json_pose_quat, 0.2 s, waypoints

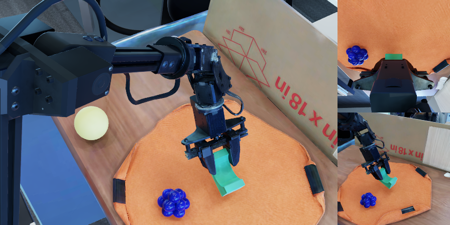R 309 33 52, -3 -44 -90, 100 -9 1, 30. Camera 71 -219 580, 33 54 -78, 86 -52 0
{"arm": {"position": [0.309, 0.033, 0.052], "rotation": [0.154, 0.720, 0.656, -0.165], "gripper": 0.030}}

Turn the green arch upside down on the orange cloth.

{"arm": {"position": [0.310, 0.042, 0.040], "rotation": [0.233, 0.687, 0.642, -0.248], "gripper": 0.018}}
